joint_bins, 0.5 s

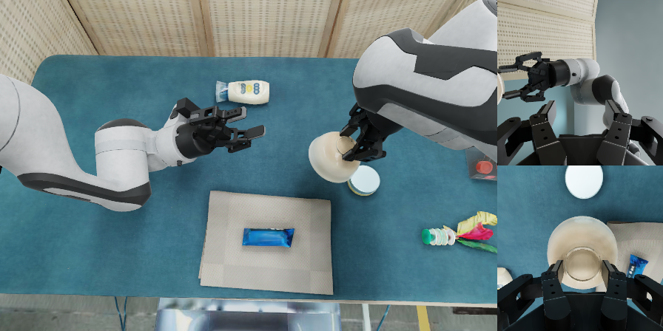R joints -8 -3 8 -138 24 132 28, 477 -201 197, -1 29 -96, -100 -1 0, 46. L joints 30 41 -29 -126 -87 75 25, 476 5 264, 0 -85 53, 1 53 85, 60. Camera 153 -6 775, 42 1 -91, 4 -100 0

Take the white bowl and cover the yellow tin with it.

128 137 133 120 81 153 166 19 128 128 128 128 128 128 128 180
